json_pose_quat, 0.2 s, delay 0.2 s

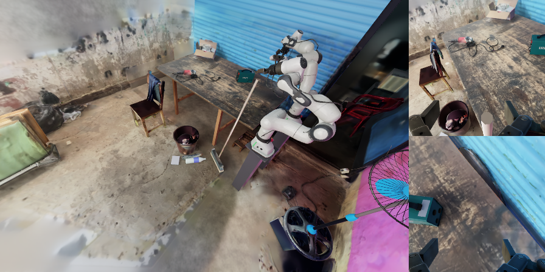R 629 -768 420, 42 -23 -88, -47 -88 1, 88. L 319 143 562, 81 -16 -57, -29 -94 -15, 88. Camera -281 1294 1109, 47 -46 -75, -64 -77 8
{"right": {"position": [0.629, -0.768, 0.420], "rotation": [0.064, 0.940, -0.232, 0.241], "gripper": 0.088}, "left": {"position": [0.319, 0.143, 0.562], "rotation": [0.002, 0.869, -0.168, 0.466], "gripper": 0.088}}

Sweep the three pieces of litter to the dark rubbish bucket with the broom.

{"left": {"position": [0.321, 0.141, 0.560], "rotation": [0.005, 0.869, -0.168, 0.465]}}
